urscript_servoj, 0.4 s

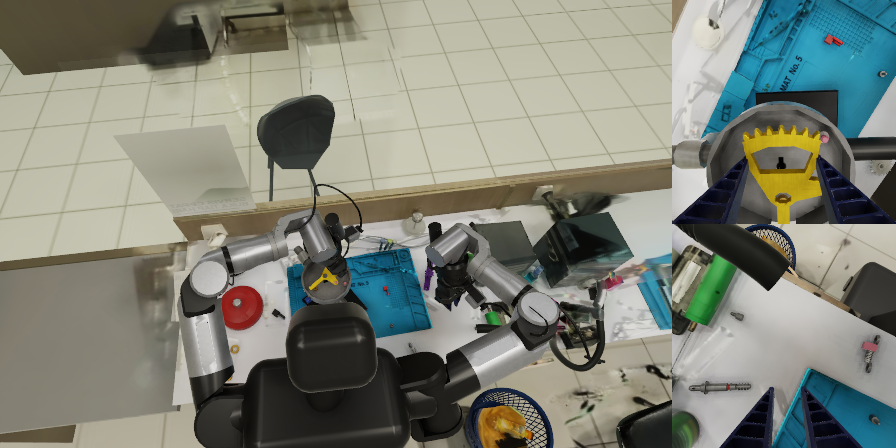R joints -58 -90 53 -106 -93 101 93, 250 -409 171, -37 -21 -91, -50 87 0, 24. L joints -118 37 -88 -84 109 69 75, 395 -59 250, 13 -21 -97, -85 -52 0, 57. Camera -83 -35 1323, 50 -3 -86, -11 -99 -2
servoj([-1.0091, -1.5640, 0.9232, -1.8506, -1.6316, 1.7551, 1.6264]) # right
rq_move(196) # right
servoj([-2.0613, 0.6541, -1.5336, -1.4715, 1.9092, 1.2024, 1.3098]) # left
rq_move(114) # left

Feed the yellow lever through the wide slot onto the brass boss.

rq_move(194) # right
servoj([-2.0025, 0.6477, -1.4930, -1.4763, 1.8450, 1.2171, 1.2818]) # left
rq_move(216) # left
